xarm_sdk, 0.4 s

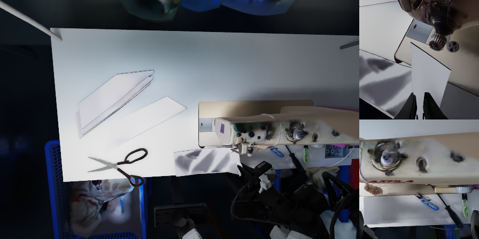R 270 -206 328, 49 -2 -87, -3 -100 1, 98. L 232 -34 140, 51 41 -75, 45 -88 -17, 9. Camera 460 229 695, -11 -11 -99, -2 -99 11
right.set_servo_cartesian([270.2, -206.4, 327.9, 179.6, -29.2, -1.6])
right.set_gripper_position(850)
left.set_servo_cartesian([232.0, -34.5, 140.0, -167.0, -39.4, 18.7])
left.set_gripper_position(75)

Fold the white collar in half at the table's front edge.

right.set_servo_cartesian([270.1, -206.4, 327.8, 179.6, -29.2, -1.6])
left.set_servo_cartesian([232.0, -18.1, 153.0, -165.6, -40.4, 17.7])
left.set_gripper_position(0)
